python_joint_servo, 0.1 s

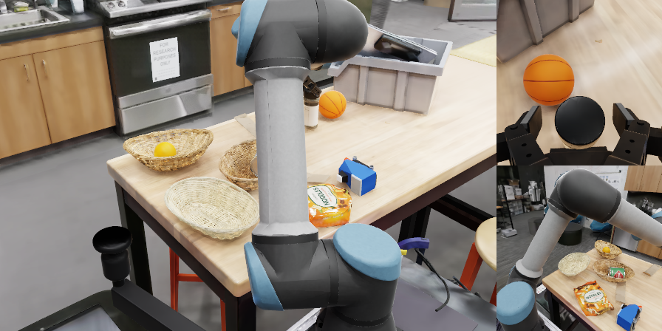R joints -221 -58 83 -130 -134 68, 521 -502 130, -31 -65 -70, -91 42 1, 68. Camera -331 629 701, 60 -61 -51, -71 -70 0
arm.servo_j([-3.858, -1.017, 1.453, -2.277, -2.335, 1.178])
arm.gripper.move(0.068)

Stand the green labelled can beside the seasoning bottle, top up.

arm.servo_j([-3.846, -1.086, 1.420, -2.151, -2.301, 1.174])
arm.gripper.move(0.085)
